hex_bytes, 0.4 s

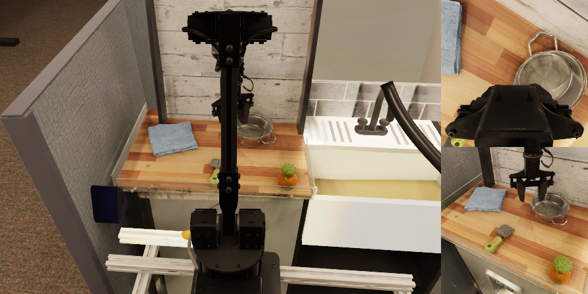R 24 465 684, 1 100 0, 90 -1 43, 34. Camera 523, -1 62 78, 100 1 0

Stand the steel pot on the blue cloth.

7F27FE947800800800523
